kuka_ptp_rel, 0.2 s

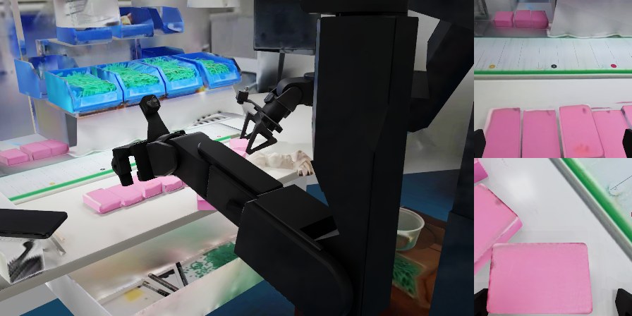R joints -31 21 22 -63 -26 46 48, 525 -153 1, 36 51 -78, 82 -57 0, 91. L joints -5 -4 0 106 6 0 -31, 439 214 80, 94 -4 -35, -3 -100 2, 99. Camera -278 641 405, 68 -64 -37, -68 -73 1

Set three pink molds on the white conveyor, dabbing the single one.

R: PTP_REL {A1 0.03, A2 -0.11, A3 -0.14, A4 0.04, A5 0.08, A6 0.12, A7 -0.02}
